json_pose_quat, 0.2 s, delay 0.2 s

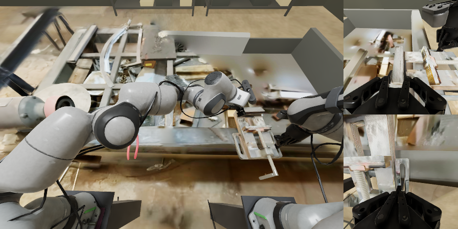R 297 -515 36, -19 13 -97, 3 -99 -14, 1. L 488 -376 68, 5 -67 -74, -100 -7 -1, 37. Camera 66 2 715, 51 2 -86, 2 -100 -1
{"right": {"position": [0.297, -0.515, 0.036], "rotation": [0.066, -0.993, -0.023, 0.092], "gripper": 0.001}, "left": {"position": [0.488, -0.376, 0.068], "rotation": [0.241, 0.681, -0.639, 0.264], "gripper": 0.037}}

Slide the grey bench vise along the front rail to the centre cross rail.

{"right": {"position": [0.297, -0.463, 0.035], "rotation": [0.068, -0.993, -0.025, 0.092]}, "left": {"position": [0.486, -0.334, 0.065], "rotation": [0.241, 0.680, -0.645, 0.253], "gripper": 0.000}}
